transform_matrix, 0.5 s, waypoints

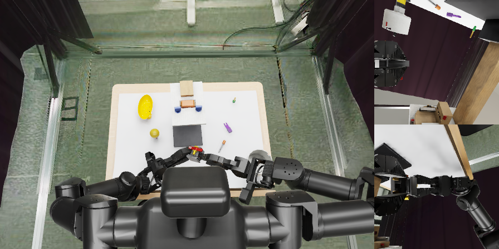R 252 -81 204, 34 82 -46, 22 41 89, 33. L 297 -11 163, 41 -86 29, 20 40 89, 12. Camera 3 16 1334, 34 -1 -94, -2 -100 1
right matrix: -0.915 0.220 0.338 0.252 0.401 0.407 0.821 -0.081 0.044 0.887 -0.460 0.204; gripper: 0.033
left matrix: 0.888 0.205 0.412 0.297 0.309 0.397 -0.864 -0.011 -0.340 0.895 0.289 0.163; gripper: 0.012

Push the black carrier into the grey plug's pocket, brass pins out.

right matrix: -0.915 0.221 0.338 0.256 0.402 0.407 0.820 -0.071 0.044 0.886 -0.461 0.199; gripper: 0.020
left matrix: 0.888 0.203 0.413 0.298 0.310 0.397 -0.864 -0.010 -0.340 0.895 0.289 0.162; gripper: 0.000
